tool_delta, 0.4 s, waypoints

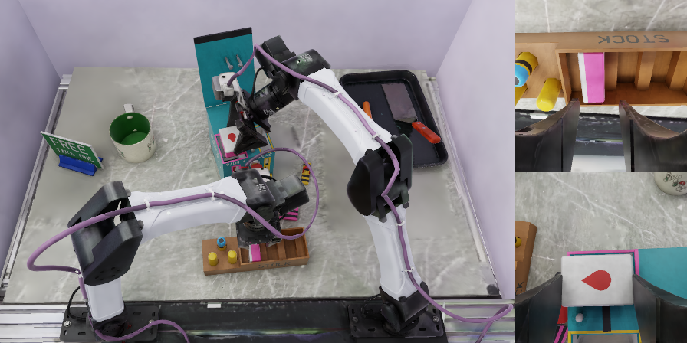R -32 770 534, -78 58 -24, -27 3 96, 65. L 23 881 333, 2 97 25, 99 -6 16, 37. Camera 975, 2 87 50, 100 -3 0

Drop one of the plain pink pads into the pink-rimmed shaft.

R498506505499500497459 L503495503506502505499
